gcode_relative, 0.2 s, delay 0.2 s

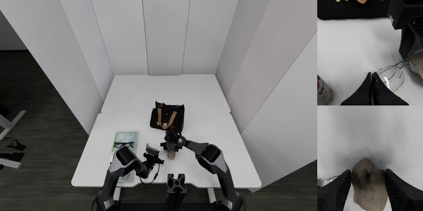R 341 -36 34, 14 -5 -99, -17 -98 2, 51. L 323 58 17, 78 -36 -52, -40 -91 4, 0. Camera -126 27 973, 69 2 -72, 1 -100 -2

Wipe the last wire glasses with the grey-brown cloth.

T1 G91 G1 X-0.4 Y0.2 Z-0.3 A0.0 B0.0 C0.0 S40.0
T2 G91 G1 X-0.1 Y-0.2 Z0.3 A-0.1 B-0.1 C-0.3 S0.0
